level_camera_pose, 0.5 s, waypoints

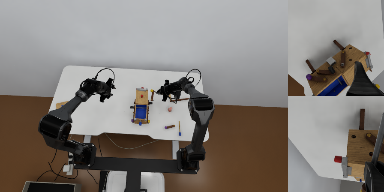R 125 992 548, -53 82 23, -17 16 -97, 6. L -173 895 504, 29 85 43, 39 -52 76, 37. Camera 1200, 2 89 46, 100 -2 0
R531748387447582523483516403006 L457724376529585543539448576037

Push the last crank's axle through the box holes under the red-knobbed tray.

R504727393439565546449513415000 L483706389540575552573439531037
